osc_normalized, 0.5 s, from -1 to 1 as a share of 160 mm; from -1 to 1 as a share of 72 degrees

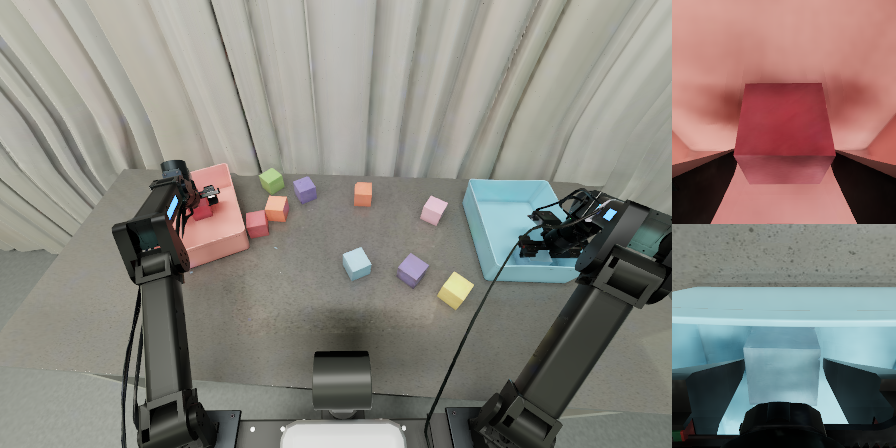R 406 -549 55, 16 -1 -99, 6 100 0, 71. L 628 471 57, 53 23 -81, -38 92 1, 70. Camera -1 2 759, 60 1 -80, -1 -100 -2

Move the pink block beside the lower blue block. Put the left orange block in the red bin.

[-0.003, -0.001, 0.000, 0.000, 0.000, -0.001, -0.70, -0.005, -0.001, -0.008, 0.000, -0.002, -0.001, -0.69]
